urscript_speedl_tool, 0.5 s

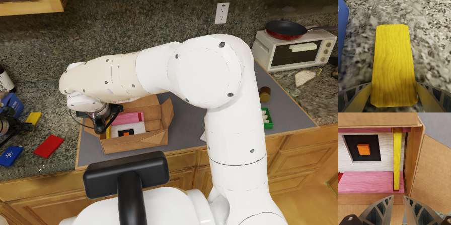R -230 548 550, -12 86 50, -98 -2 -20, 14. L -639 725 650, 1 76 65, 100 0 -1, 52. Camera 735, 0 69 72, 100 0 0

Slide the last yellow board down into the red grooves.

speedl(in_tool([0.000, 0.000, 0.000, 0.00, 0.00, 0.00]), a=5) # right
rq_move(215) # right
speedl(in_tool([0.000, -0.001, 0.000, 0.00, -0.01, 0.00]), a=5) # left
rq_move(222) # left
